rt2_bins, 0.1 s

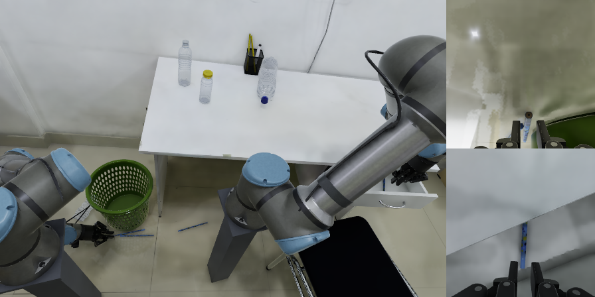R -7 -944 699, 0 1 -100, -65 -76 -1, 16. L 317 205 22, 0 -76 -65, 100 0 0, 19. Camera -332 0 1478, 58 -29 -76, -28 -95 15

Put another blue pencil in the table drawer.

0 128 128 128 128 128 128 209 128 127 127 128 128 128 203
